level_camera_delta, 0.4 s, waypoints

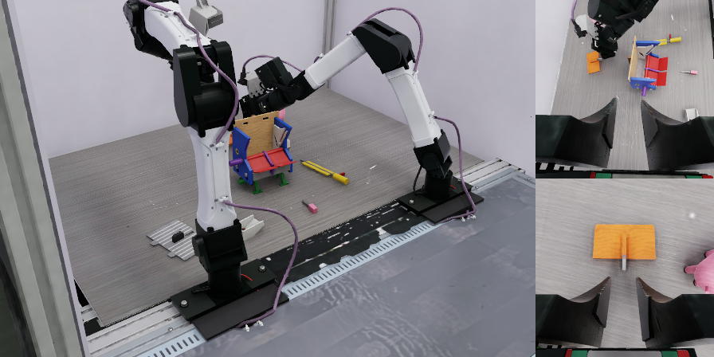R -48 688 1470, -61 58 55, 67 0 75, 33. L -133 431 1197, 63 46 62, 62 19 -77, 34. Camera 745, 0 50 86, 100 0 0

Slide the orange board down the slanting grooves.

R490515509500500500499 L499503501499500499501
